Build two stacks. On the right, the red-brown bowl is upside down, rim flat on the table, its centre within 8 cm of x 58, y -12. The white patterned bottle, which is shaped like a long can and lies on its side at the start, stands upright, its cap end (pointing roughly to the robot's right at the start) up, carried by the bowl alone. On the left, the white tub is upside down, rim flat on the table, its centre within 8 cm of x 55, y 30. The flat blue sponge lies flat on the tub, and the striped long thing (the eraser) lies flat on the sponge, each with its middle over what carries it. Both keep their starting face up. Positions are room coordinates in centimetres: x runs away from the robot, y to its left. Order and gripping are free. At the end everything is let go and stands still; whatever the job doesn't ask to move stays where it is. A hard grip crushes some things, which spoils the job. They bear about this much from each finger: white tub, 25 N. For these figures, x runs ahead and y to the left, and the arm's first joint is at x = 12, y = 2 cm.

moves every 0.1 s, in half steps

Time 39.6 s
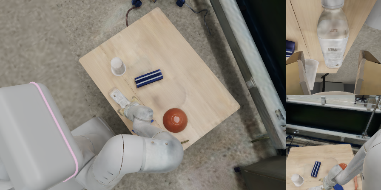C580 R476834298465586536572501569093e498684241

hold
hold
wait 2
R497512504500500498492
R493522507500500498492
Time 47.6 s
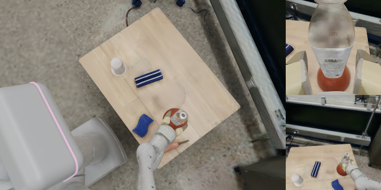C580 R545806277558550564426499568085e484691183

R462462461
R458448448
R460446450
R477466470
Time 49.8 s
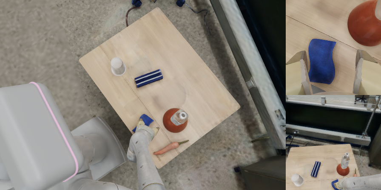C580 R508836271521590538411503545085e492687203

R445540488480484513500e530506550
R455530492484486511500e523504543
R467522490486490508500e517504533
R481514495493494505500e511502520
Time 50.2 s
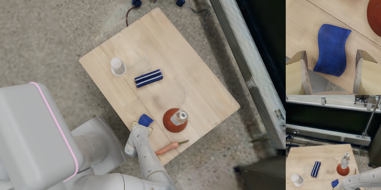C580 R500842269512595530407501537085e496687211

R492506497e505502509
R496502497
hold
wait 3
R502512502
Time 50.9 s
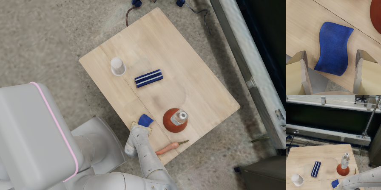C580 R499843269512595529407500536085e497688212

R503524507
R503530509
R503530509
R503530509500502502500
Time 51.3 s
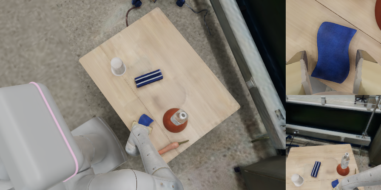C580 R499848270511595529407500536085e502693213

R501518504
R502506500500502500460
R504500501500502498460
R502500502500500500460
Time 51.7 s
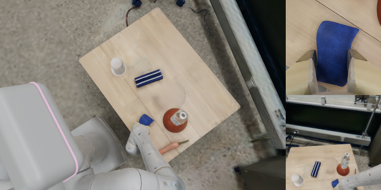C580 R500849270512595528407500536055e505695214

R500500502500500500460
R502500502500500500460
R500500502500500500460
R500464500
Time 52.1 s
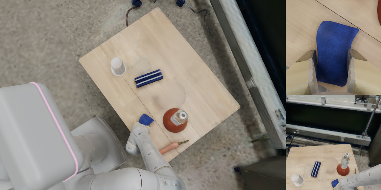C580 R499848270511595528407500537055e503694214

R500428500
R501410520503508492490
R493410539506516487490
R491444529506510491490
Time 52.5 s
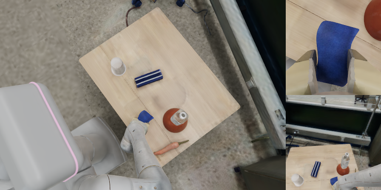C580 R498833275517594530410502544055e489682212

R496480510
R499500496
hold
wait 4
R503496517e504500511
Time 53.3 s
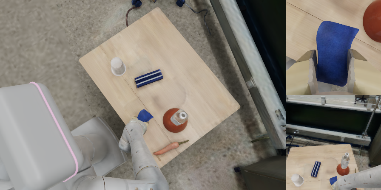C580 R498832275518594530410503544055e487681213

R509488563502506498490e516502535
R511474626507510497490e531508568
R496464676507514497490e541512601
R473456704506516499490e539516629
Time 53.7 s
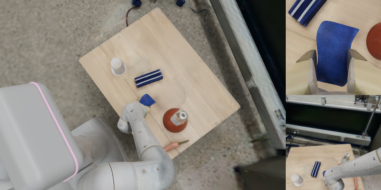C580 R499826301524592531415504553055e492682227

R440452719506516503490e531518648
R409450709503516507490e515518657
R380452688498514510490e499518658
R367456658494512509490e484518649
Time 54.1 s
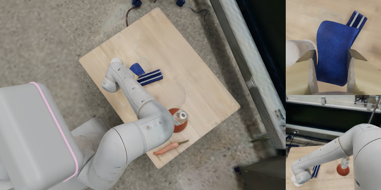C580 R482815340524593528423501564055e495685255

R369464621492510509490e475516630
R388474584493506507490e474514601
R429486547495502505490e481508562
R468496519e492504525
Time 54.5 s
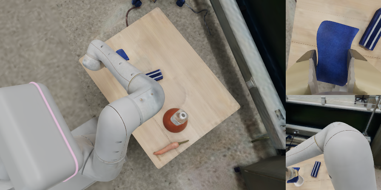C580 R463811355521595523426500567055e491688273

R495500505
hold
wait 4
R498512500
R498524500
